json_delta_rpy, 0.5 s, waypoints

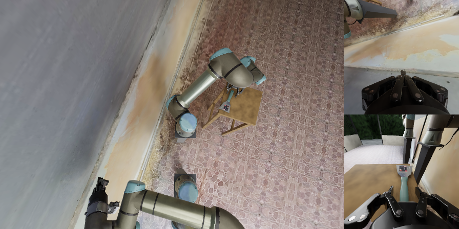R -390 -516 23, 32 73 -61, 92 -38 3, 70. L 455 130 452, 36 -52 -78, 54 79 -28, 0. Camera 100 1 1302, 1 -25 -97, -100 -3 0

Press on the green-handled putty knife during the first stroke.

{"right": {"position": {"x": -16.9, "y": -37.6, "z": 65.1}, "rotation": {"roll": 0.1, "pitch": 0.4, "yaw": -0.3}}, "left": {"position": {"x": 0.1, "y": -0.3, "z": 0.2}}}
